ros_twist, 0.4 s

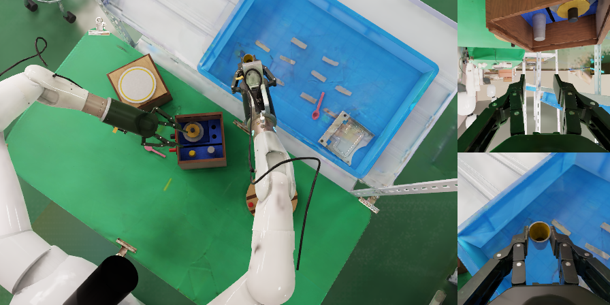R 716 83 373, 62 60 -50, 72 -69 6, 29. L 451 128 221, 31 -83 -47, 94 34 3, 38. Camera 329 -141 1539, 13 10 -99, 60 -80 0

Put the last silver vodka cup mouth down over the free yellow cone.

right_twist: {linear: {x: -0.097, y: -0.061, z: 0.063}, angular: {x: 0.23, y: 0.55, z: -0.24}}
right_gripper: {position: 0.016}
left_twist: {linear: {x: 0.000, y: 0.000, z: 0.000}, angular: {x: 0.00, y: 0.00, z: 0.00}}
left_gripper: {position: 0.039}
